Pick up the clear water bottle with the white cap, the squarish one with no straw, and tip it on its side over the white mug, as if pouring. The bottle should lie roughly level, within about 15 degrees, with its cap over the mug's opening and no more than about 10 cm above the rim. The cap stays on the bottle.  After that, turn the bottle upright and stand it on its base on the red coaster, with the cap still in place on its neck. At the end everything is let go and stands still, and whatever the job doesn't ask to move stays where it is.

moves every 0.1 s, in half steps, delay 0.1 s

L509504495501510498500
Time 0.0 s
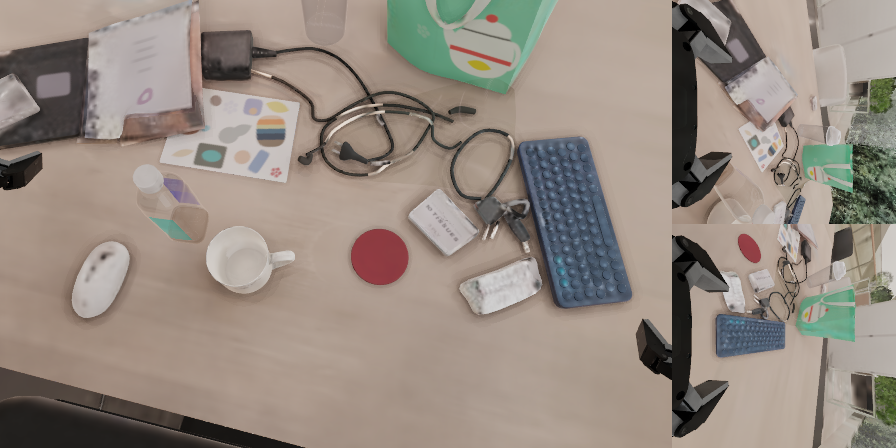C572 R601658273489559580599505510106e555642167 L399657332552557563578497438107e389648221

L516508491503518495500
L517514487502522493500
L518516484504524493500
L514516485502522493500
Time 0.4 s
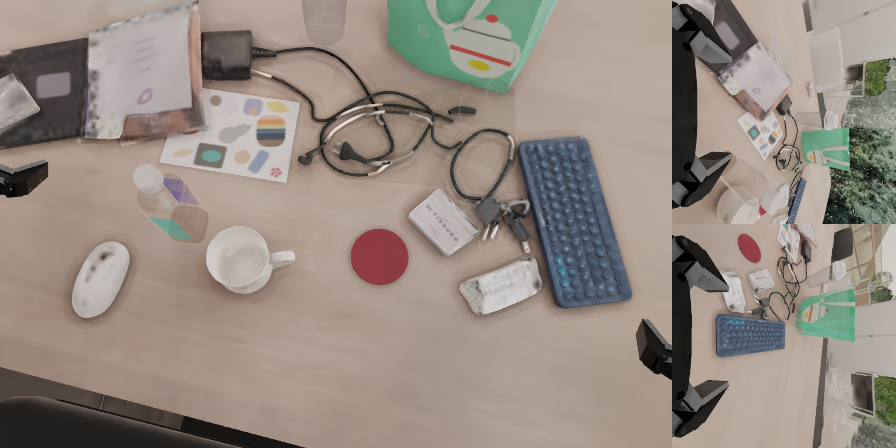C572 R601658273489559580599505510106e555642167 L403658330563553557569496427107e388647220

L516516485502522493500e476488497
L519514486502524493500e475486499
L516518485500522494500
L519516486502522493500
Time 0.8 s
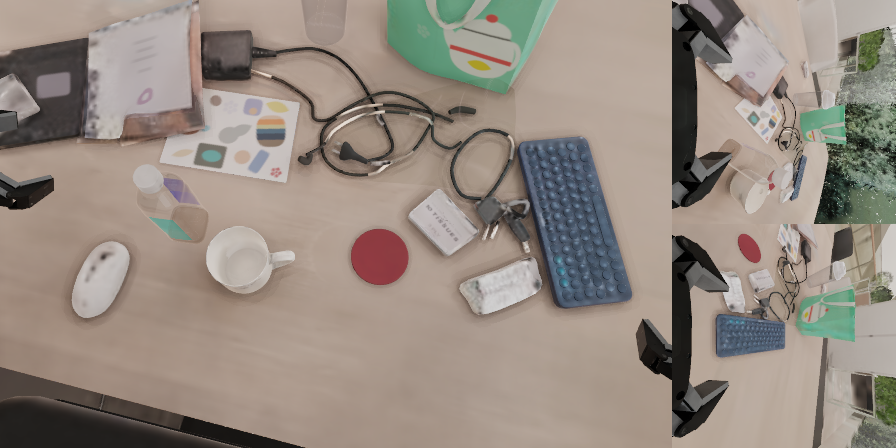C572 R601658273489559580599505510106e555642167 L407661327574548546555495417107e384645220

L521514485504524493500
L519512488504522493500
L520512490502522493500
L521512487502526493500
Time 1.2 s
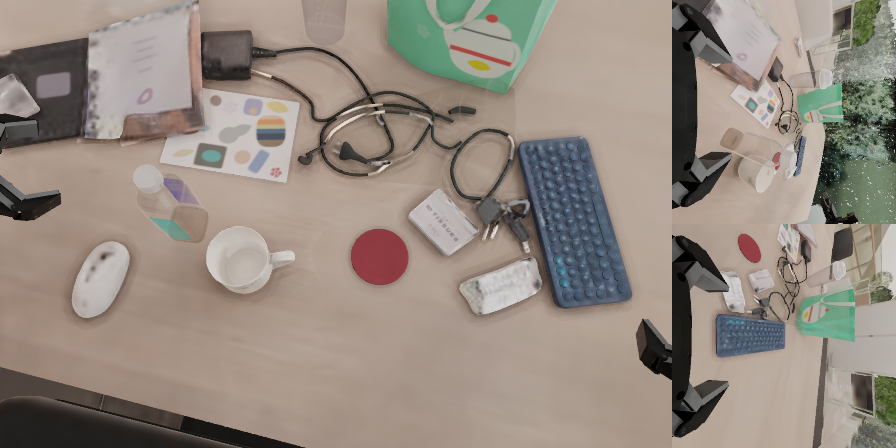C572 R601658273489559580599505510106e555642167 L411663324584543534540495408107e383645222

L520512490504524493500
L518512490504520493500
L518510490502520493500e478488517
L516508491502518493500e472484517
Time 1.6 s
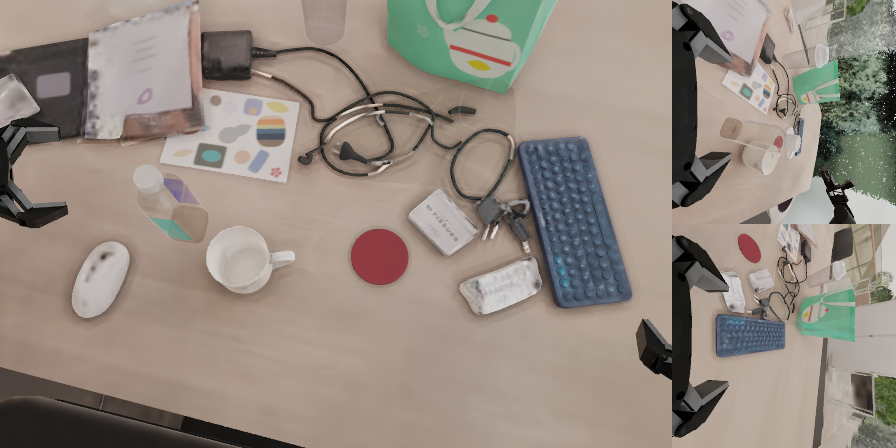C572 R601658273489559580599505510106e555642167 L416665321590538520523496403107e382645226

L512512490501516498500
L514512490501514496500
L513506494503514495500
L511506495501512496500e477484515
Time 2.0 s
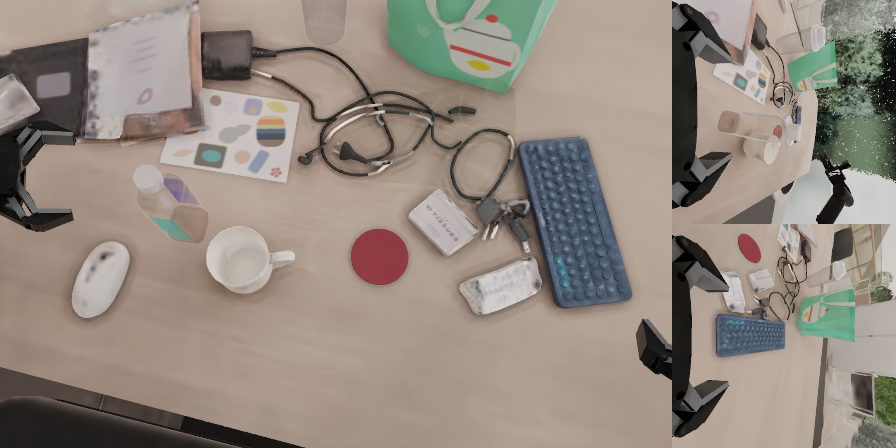C572 R601658273489559580599505510106e555642167 L418667319593534510512497401107e379643229

L509504495501510498500e471480515
L507510489500512500500
L508510491499510498500
L506504498501506498500
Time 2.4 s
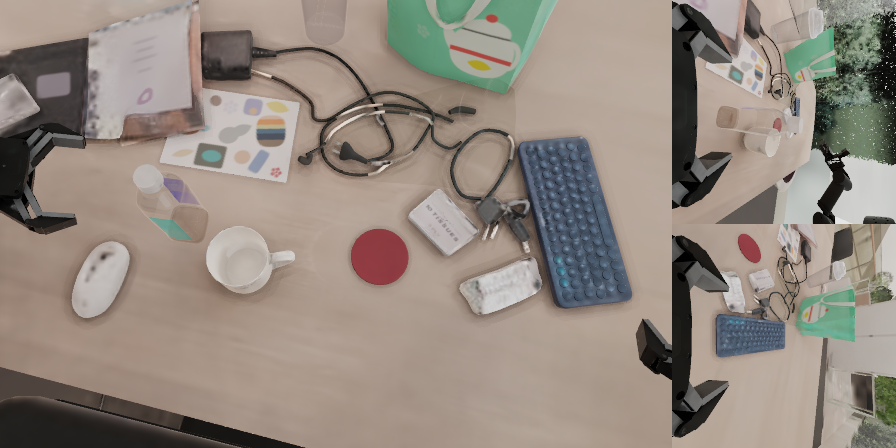C572 R601658273489559580599505510106e555642167 L420668318595533503504497400107e375640232

L506502498501506498500e479484513
L507502496501508496500e475480516
L506510492499510498500
L508508493499510498500
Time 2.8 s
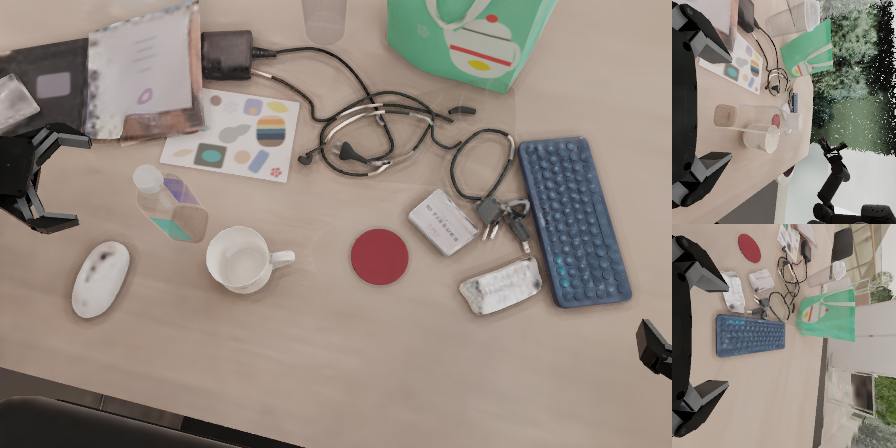C572 R601658273489559580599505510106e555642167 L421669317595530498498499400107e373638235

L508502498501508498500
L508502498503508497500e484486517
L507504496501508498500e481482520
L506508492500510500500
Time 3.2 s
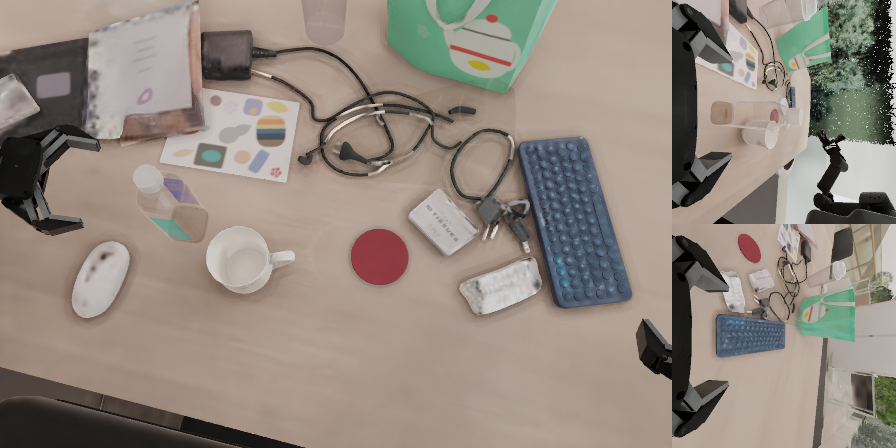C572 R601658273489559580599505510106e555642167 L423669316596528493492500400107e372638237

L507506496501508498500
hold
Le491492505
Le489490503
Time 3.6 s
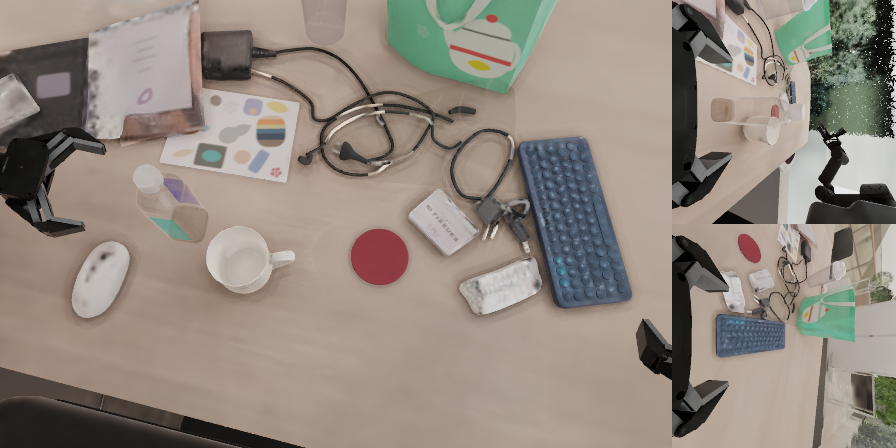C572 R601658273489559580599505510106e555642167 L424670316595528489488501401107e372637240

hold
hold
hold
hold
hold
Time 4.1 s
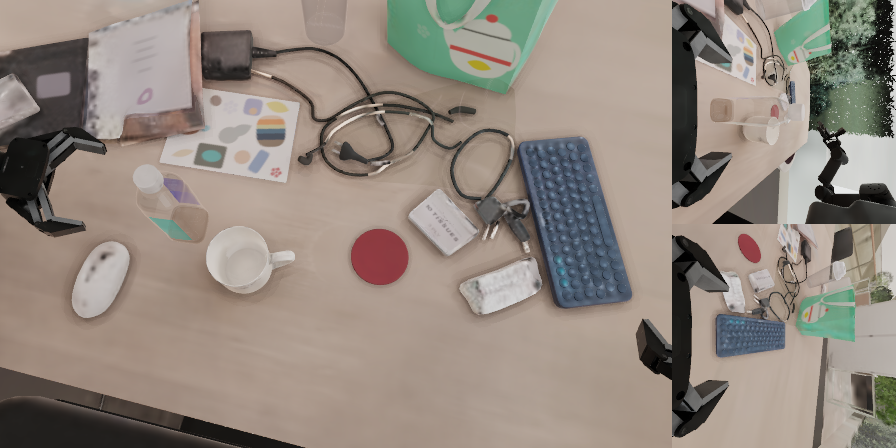C572 R601658273489559580599505510106e555642167 L424670315595528489488500401107e371636240

hold
hold
hold
L511500497
L524500495
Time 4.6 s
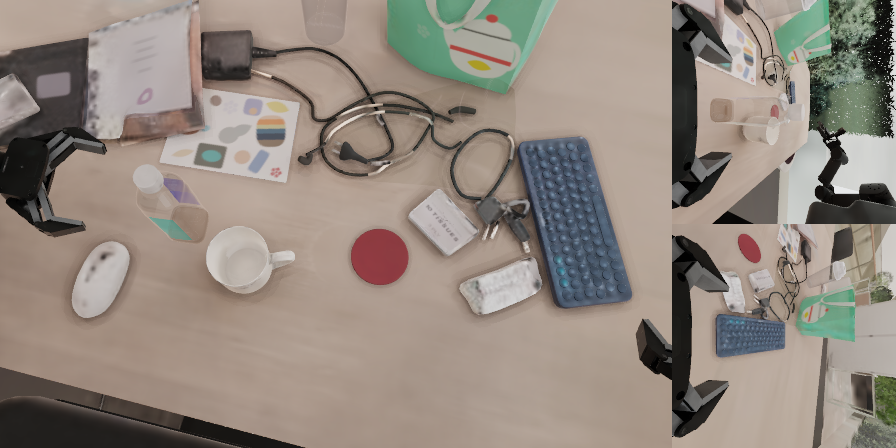C572 R601658273489559580599505510106e555642167 L424670315595528489488501401107e371636240

L529500491
L521500494e491492498
L521502494e489490499
L525502493
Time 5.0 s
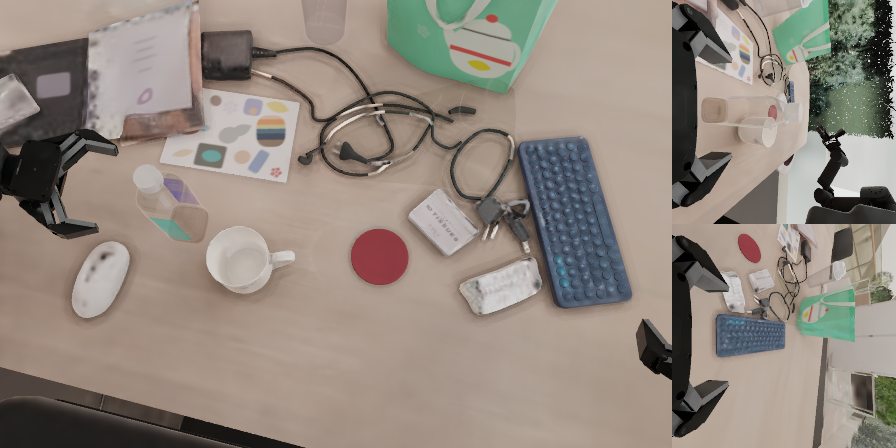C572 R601658273489559580599505510106e555642167 L429670315596527489489501401107e370635239

L531502491
L521502494
L521504494
L525504494
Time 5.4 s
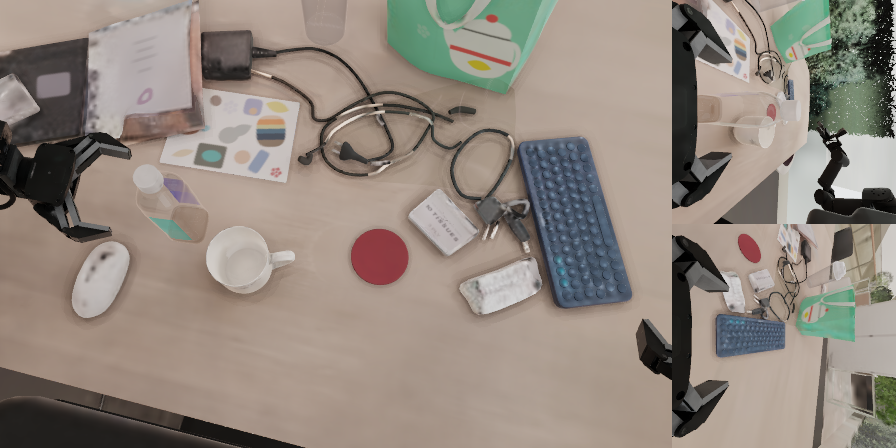C572 R601658273489559580599505510106e555642167 L433671314595528489488501401107e370635239

L531504493
L522502496
L522504496
L526504496
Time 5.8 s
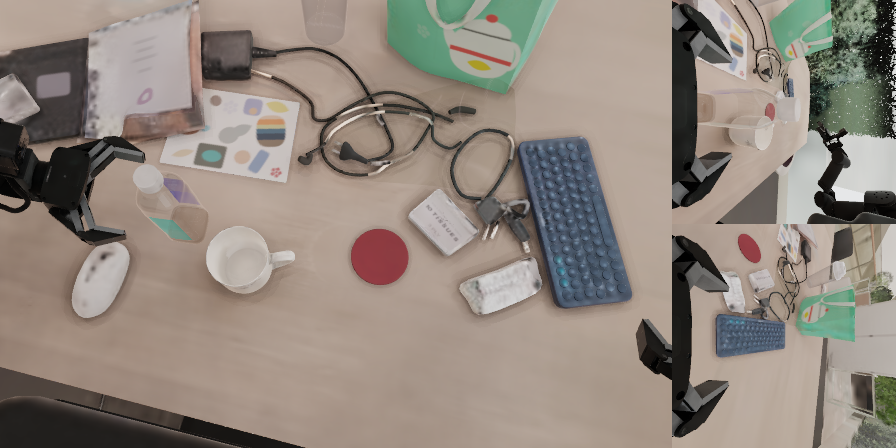C572 R601658273489559580599505510106e555642167 L438672313595528489488500401107e371636238

L530502497
L529502498
L530504497
L520502498
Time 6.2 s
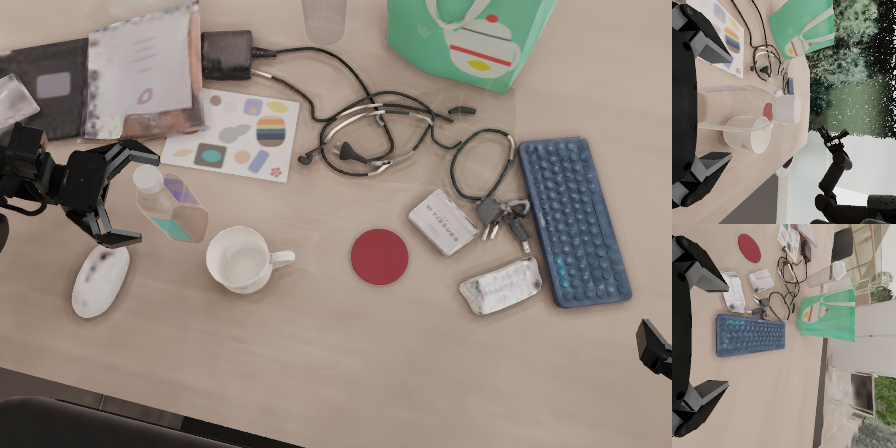C572 R601658273489559580599505510106e555642167 L443673312595528489488500401107e372637238

L508498500500500500460
L502498501500500500460
L501498502500500500460
L501498502500500500466
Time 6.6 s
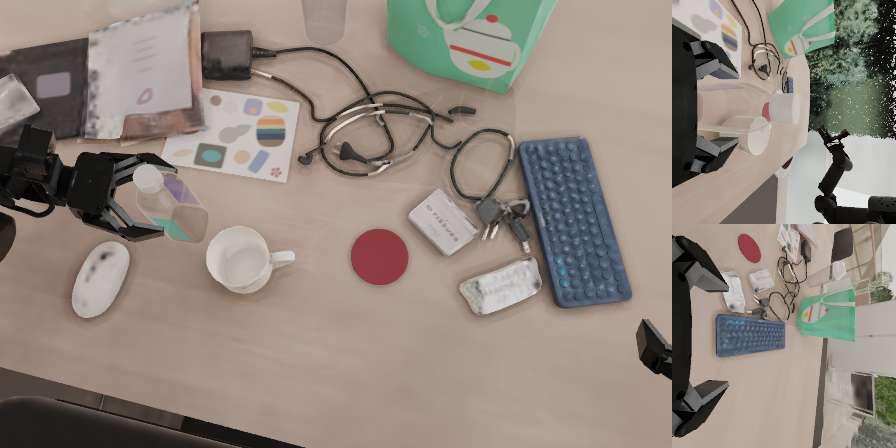C572 R601658273489559580599505510106e555642167 L445673312595528489488500401072e373638238

L501500502500500500478
L501498502500500500486
L500498500500500500486
L500500500500500500486
L500488500
L500476500
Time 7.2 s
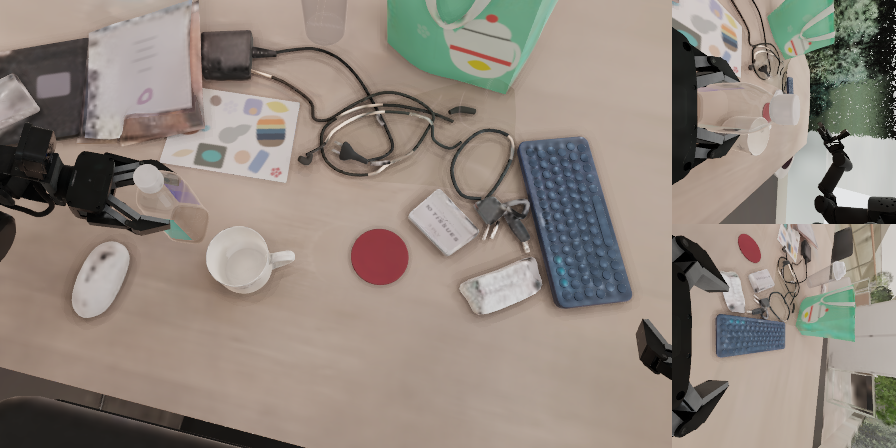C572 R601658273489559580599505510106e555642167 L445672312595528489488500401058e373638238

L500478500
L499478498
L499474498
L498470501
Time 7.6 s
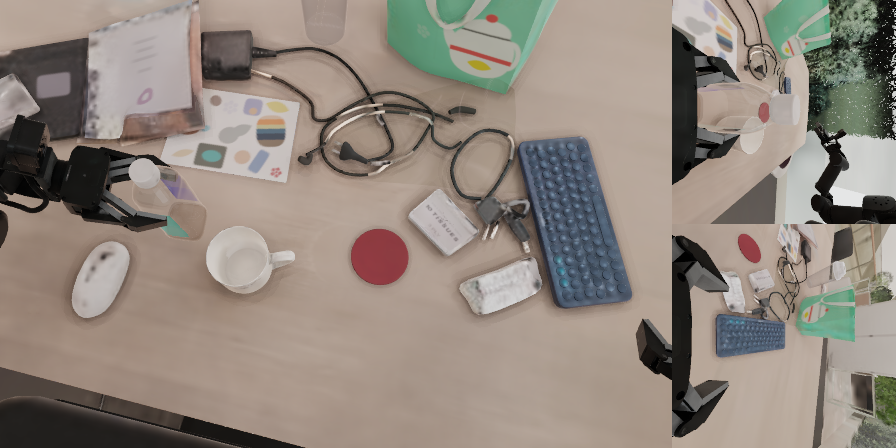C572 R601658273489559580599505510106e555642167 L445668312595528489488500401058e371636238

L500470500
L500470500
L499472498
L499474498
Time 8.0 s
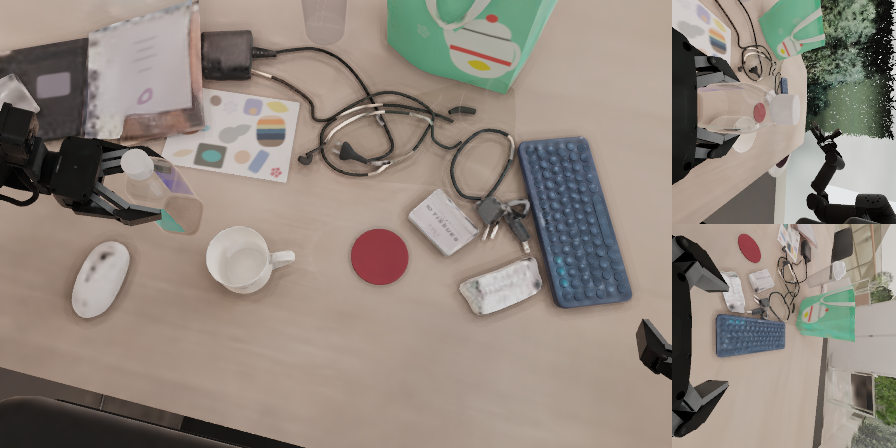C572 R601658273489559580599505510106e555642167 L445662312595528489488500401058e369634237

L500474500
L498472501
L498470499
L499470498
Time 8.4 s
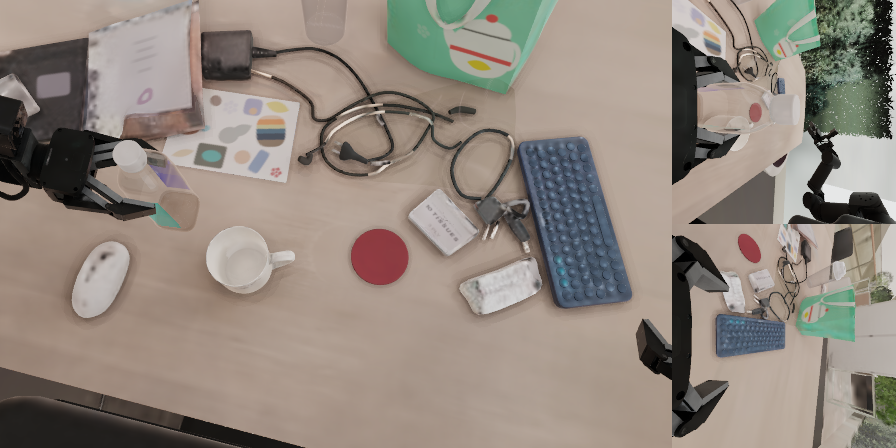C572 R601658273489559580599505510106e555642167 L445656312595528489488500401058e367632237

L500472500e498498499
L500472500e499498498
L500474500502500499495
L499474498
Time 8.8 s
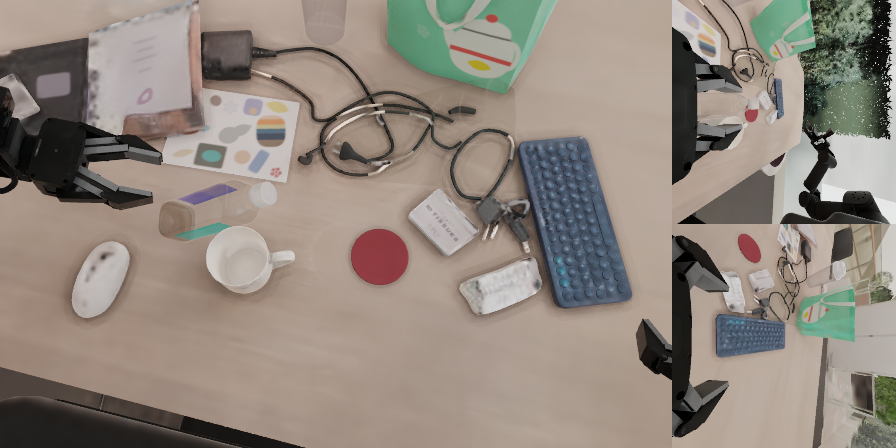C572 R601658273489559580599505510106e555642167 L445650312595528489488500401045e366631237

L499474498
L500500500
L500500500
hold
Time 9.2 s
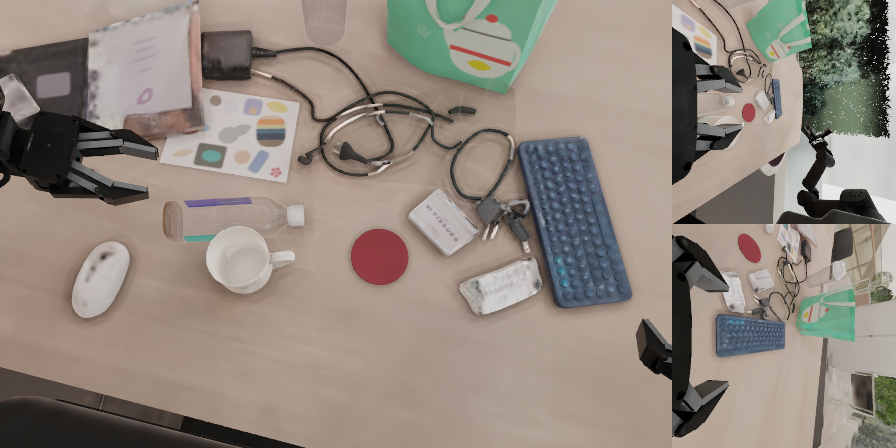C572 R601658273489559580599505510106e555642167 L445647312595528489488501401044e365630237

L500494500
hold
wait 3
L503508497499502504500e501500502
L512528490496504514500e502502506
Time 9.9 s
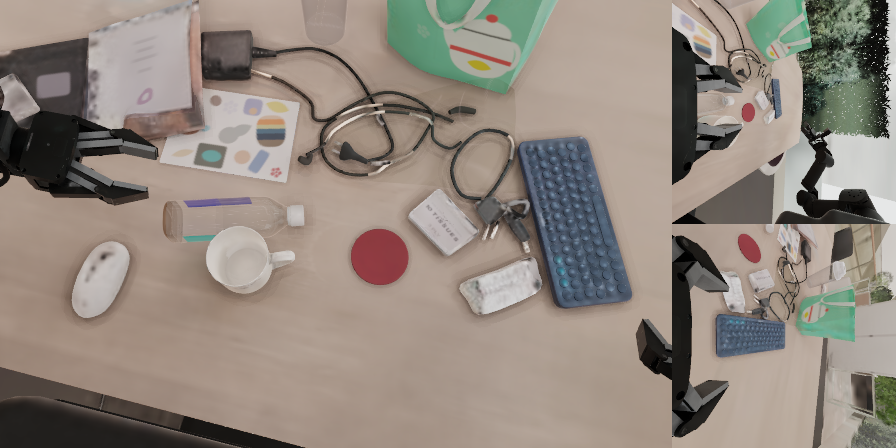C572 R601658273489559580599505510106e555642167 L445647312595528489488500401044e365630237

L520554482494506529500e503502511
L522570477493508540500e503502518
L516578476495508547500e504502522
L507578481497504553500e506502525
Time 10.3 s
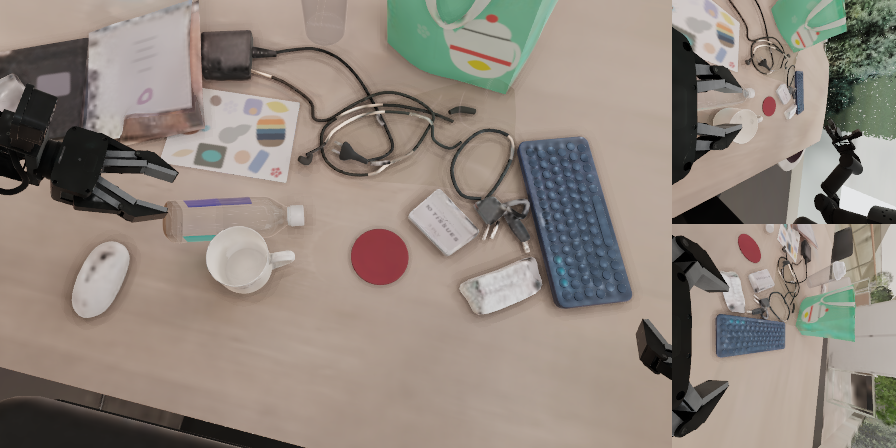C572 R601658273489559580599505510106e555642167 L448660308585550484486492401044e365630240

L495568491502498556500e506500525
L486552502507494552500e506500525
L481534512511490545500e505500524
L479516519513488538500e504498522
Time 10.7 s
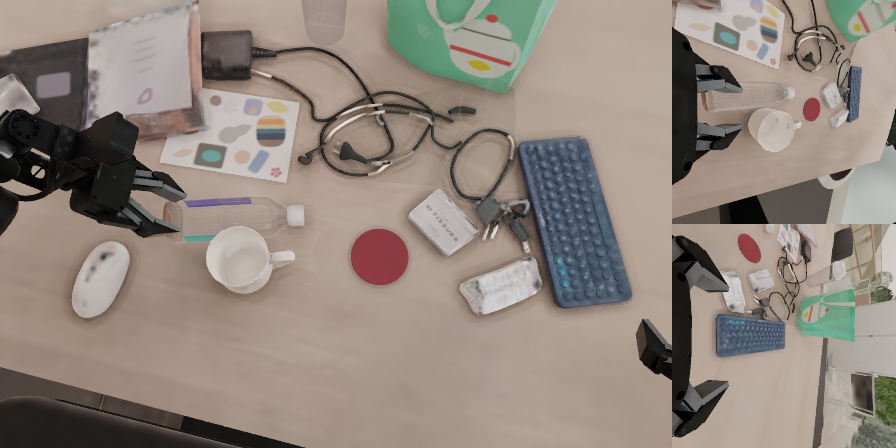C572 R601658273489559580599505510106e555642167 L445674308559580489494490401044e366630244

L482504518515488529500e503498518
L488496516512490519500e504498513
L495496510507494510500e503500510
L499496504504498505500e501500504
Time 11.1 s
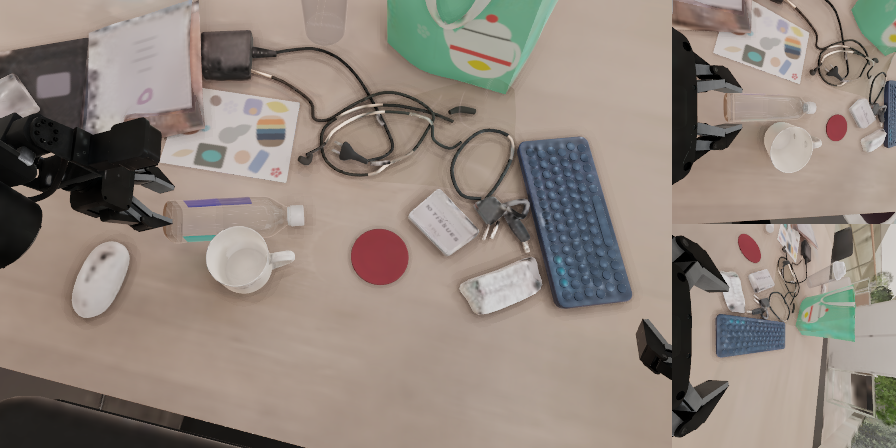C572 R601658273489559580599505510106e555642167 L441675312543590501504499400044e367630247

hold
hold
hold
hold
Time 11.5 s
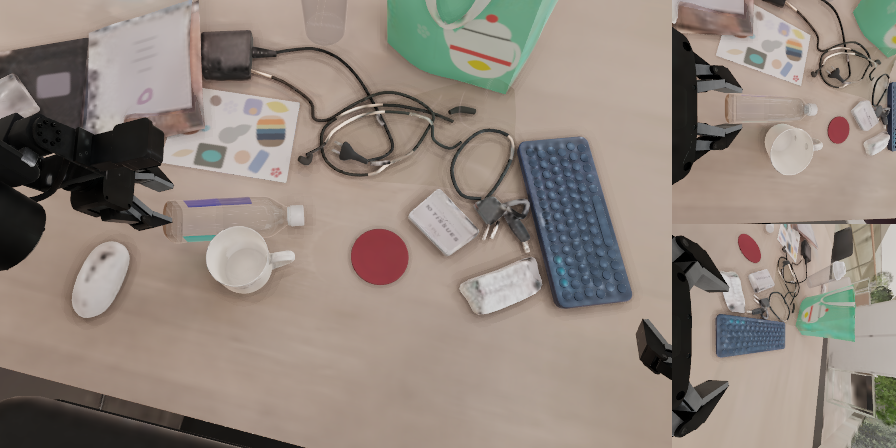C572 R601658273489559580599505510106e555642167 L441675312542591502505500400044e367630248

L504510501500500500536
L511522501500500500536
L508518500500500500524
L510518499500500500507
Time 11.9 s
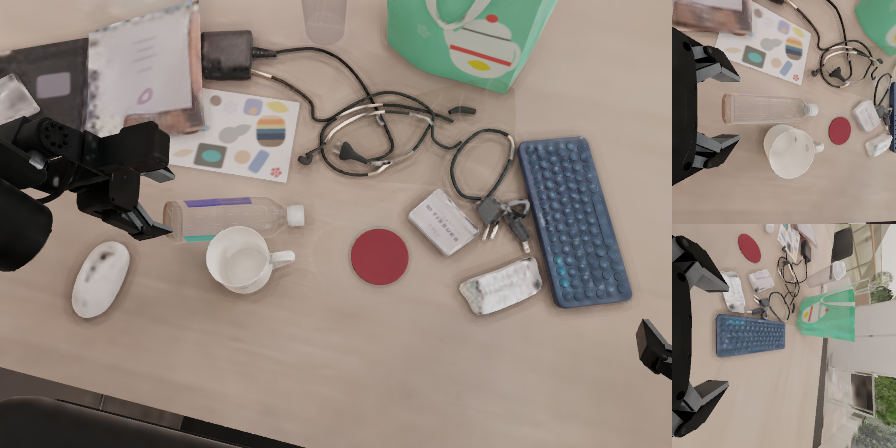C572 R601658273489559580599505510106e555642167 L442677312542591502505500400075e368631248

L511524503
L515528500
L513524500
L513526500
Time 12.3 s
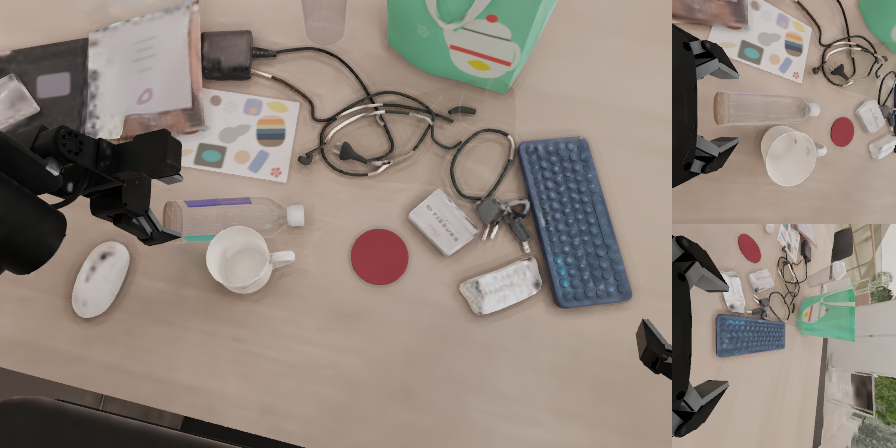C572 R601658273489559580599505510106e555642167 L444682312542591502505500400079e370633248

L513526502
L513528502
L513526502
L513526500
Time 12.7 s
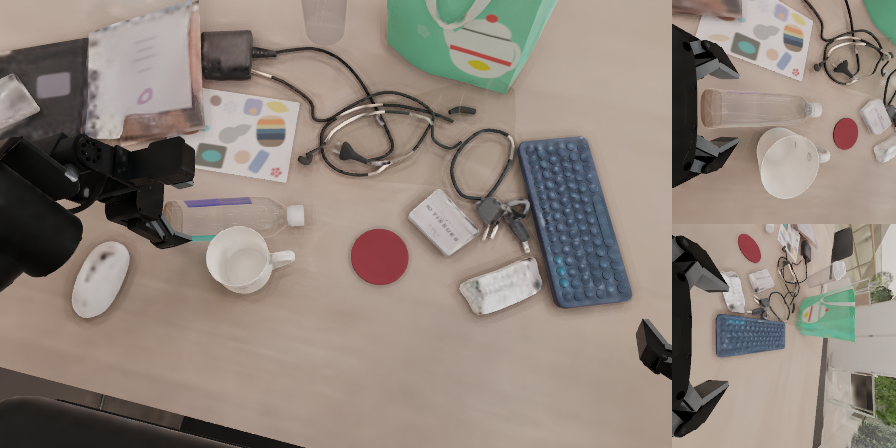C572 R601658273489559580599505510106e555642167 L446687312542591502505500400079e372635248

L513526500
L513528500
L513524500
L513522500
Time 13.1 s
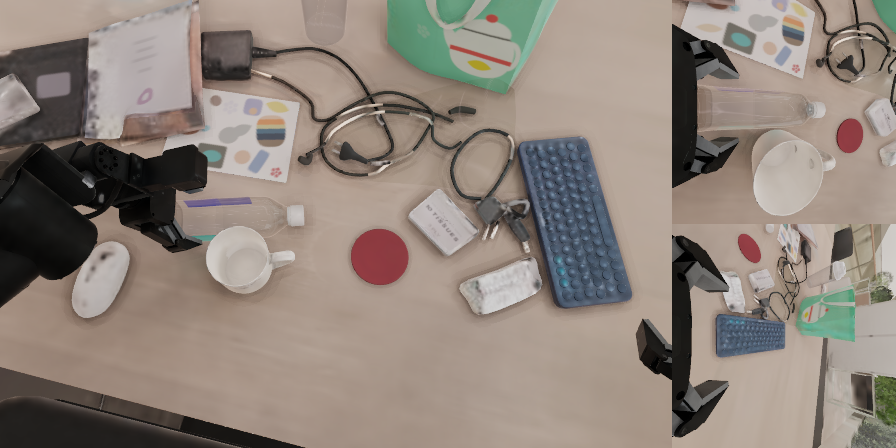C572 R601658273489559580599505510106e555642167 L449692312542591502505500400079e375637248

L513524500
L509520502
L504510501499500498465
L502502501500500500465
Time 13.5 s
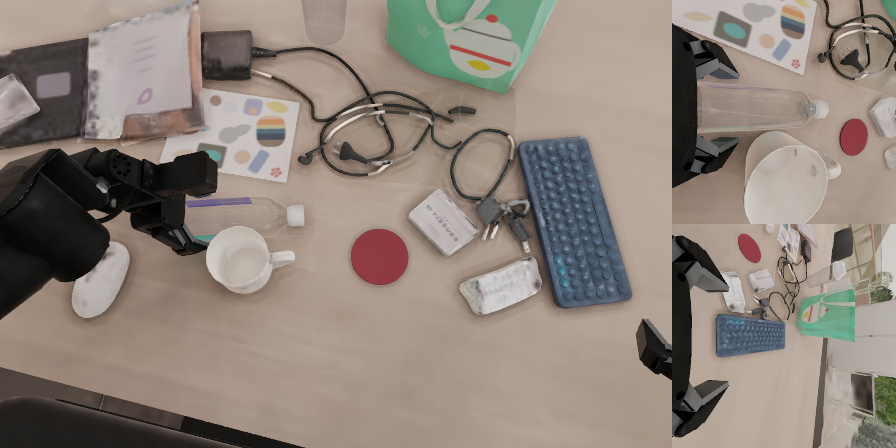C572 R601658273489559580599505510106e555642167 L451696312542591502505500400074e377639248

L500502500500500500475
L500502500500500500486
L500502500500500500486
L499502498500500500486
L496496507500504500490
L493490517500508500490
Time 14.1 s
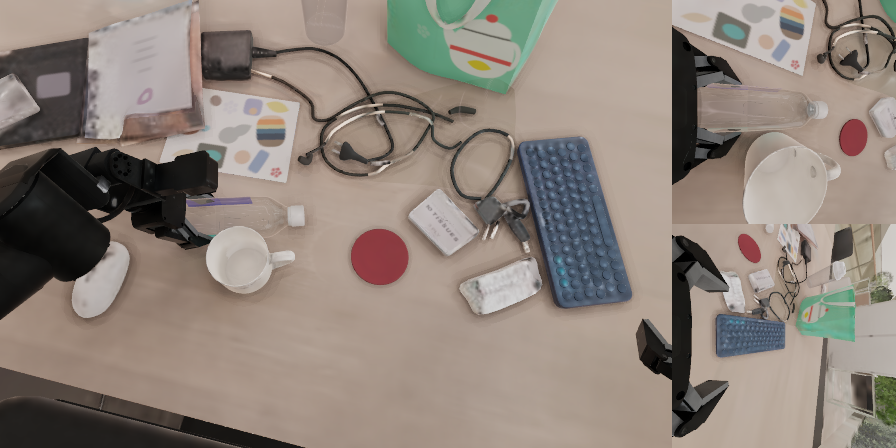C572 R601658273489559580599505510106e555642167 L451696313542591502504500400059e377639248

L485490525500516500490
L483492528500520500490
L479496529502520501490
L489496518502512499490
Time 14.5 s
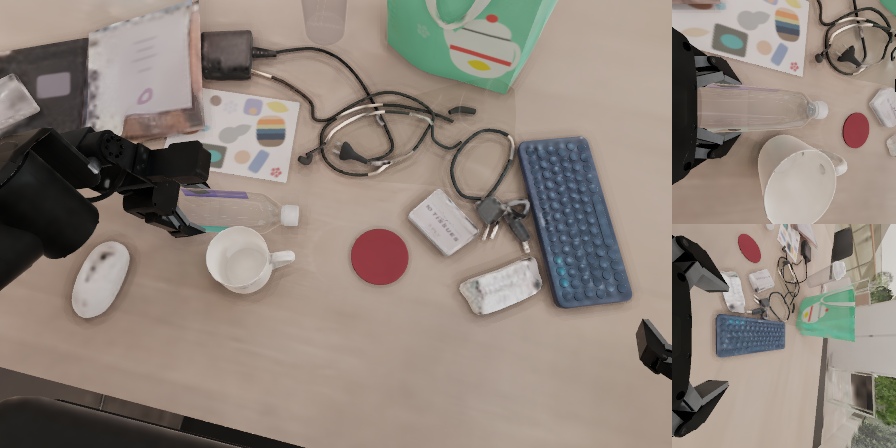C572 R601658273489559580599505510106e555642167 L448695317542591496492500400059e375636252

L486498515500510500490
L482498516500516500490
L475498522501518502490
L479498519500514500490
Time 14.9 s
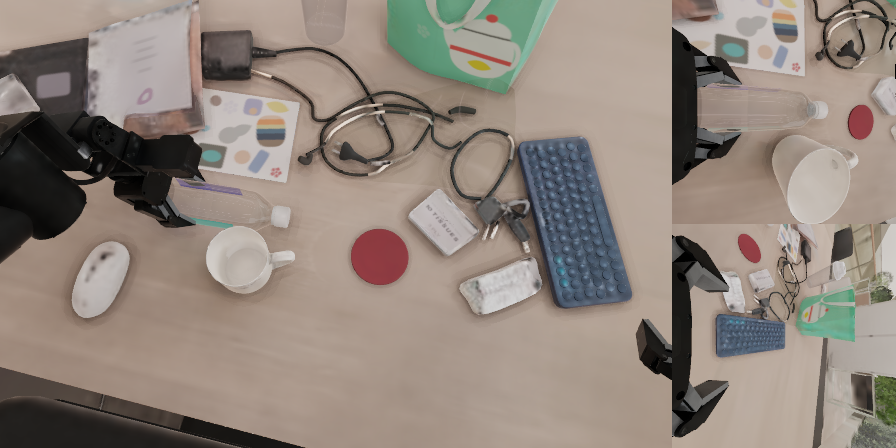C572 R601658273489559580599505510106e555642167 L445695320542591492481500402059e374633255

L479500519500512500490
L476502518500514500490
L476502518500516500490
L474502518501514502490
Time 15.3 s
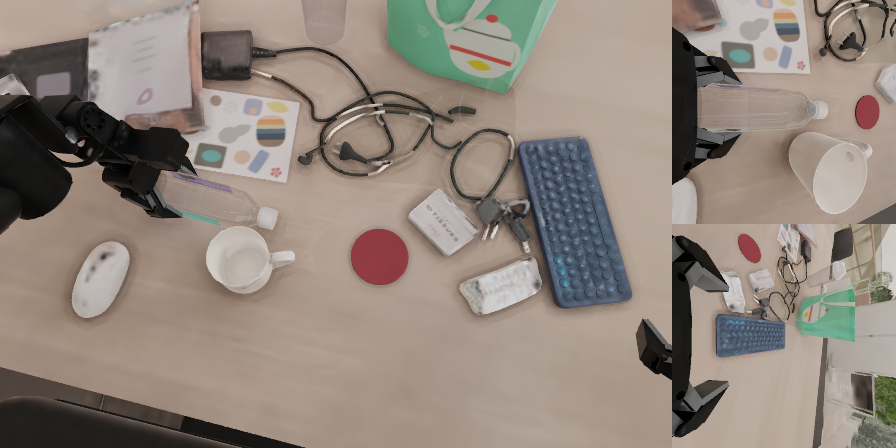C572 R601658273489559580599505510106e555642167 L441696323541590487471500404059e373631259

L483500513501508502490
L484502511500508500490
L481506512500512500490
L483504511500508500490
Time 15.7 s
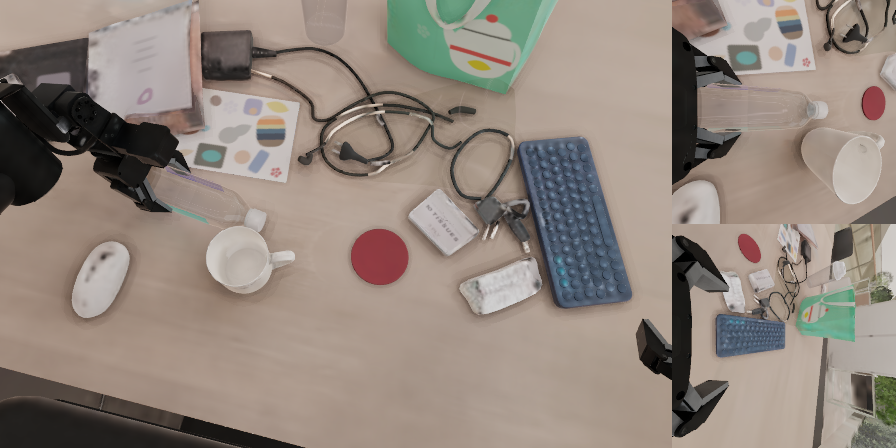C572 R601658273489559580599505510106e555642167 L437696325539591484463500407058e373630261

L491502505500502500526
L496502501500500500526
L498500501500500500520
L498500501500500500505
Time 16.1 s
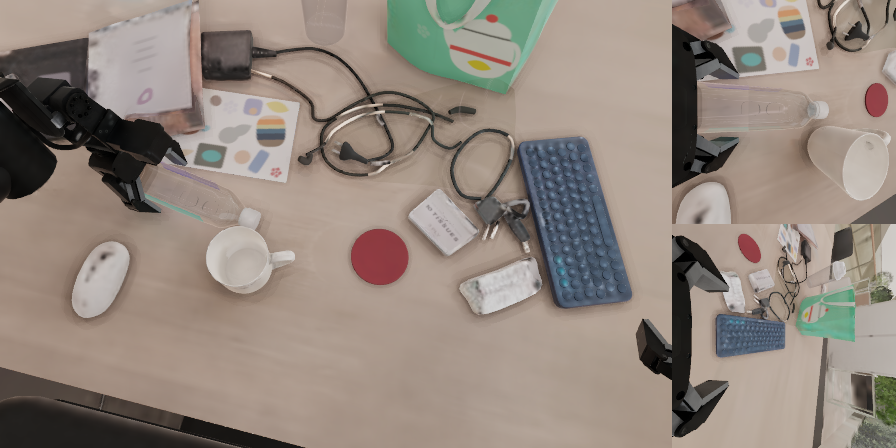C572 R601658273489559580599505510106e555642167 L435697326539590483461500408080e373629262

hold
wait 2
L509500495506500513500
L519500492509500524500
L528498488508502521500
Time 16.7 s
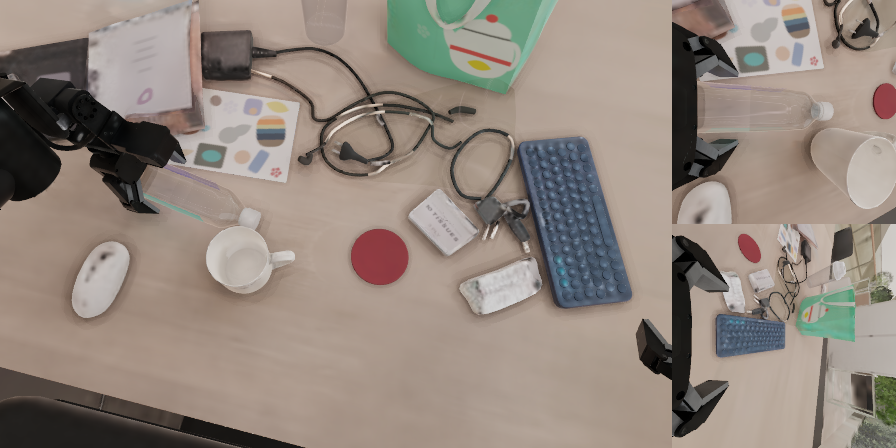C572 R601658273489559580599505510106e555642167 L435697326533593486462500408083e373629262

L526498490510502518500
L521498492510502518500
L522496491507502517500
L519498494507500515500
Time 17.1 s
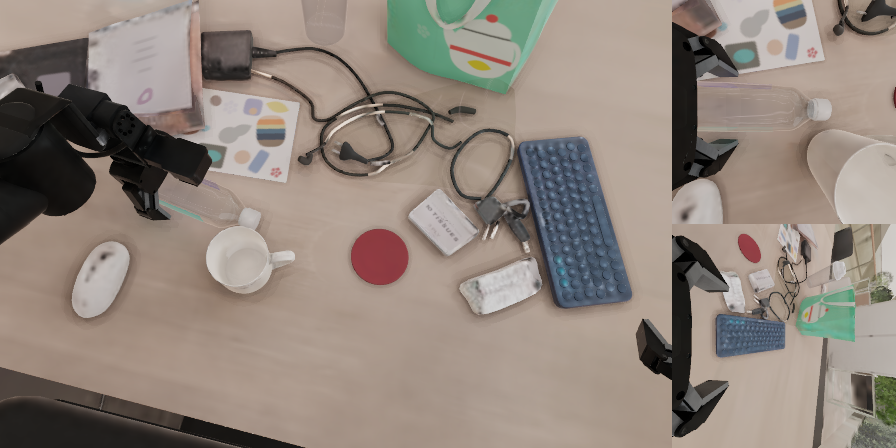C572 R601658273489559580599505510106e555642167 L439697324518598492462500408083e376631263

L519498494506502513500
L517498495506502513500
L517496495505500511500
L515498495505500511500
